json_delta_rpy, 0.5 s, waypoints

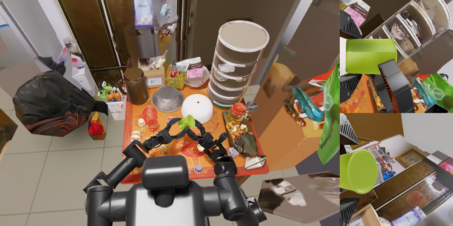R 475 -148 229, 66 67 35, 74 -49 -47, 94. L 484 -121 201, 60 -80 -8, -67 -45 -59, 64. Camera -142 -22 1224, 57 -2 -82, -6 -100 -2

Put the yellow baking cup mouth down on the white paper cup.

{"right": {"position": {"x": -59.8, "y": -63.8, "z": -57.4}, "rotation": {"roll": -11.6, "pitch": -1.6, "yaw": -2.7}}, "left": {"position": {"x": 0.3, "y": 10.9, "z": -10.2}, "rotation": {"roll": 14.7, "pitch": -13.4, "yaw": -5.7}, "grip": 0.58}}
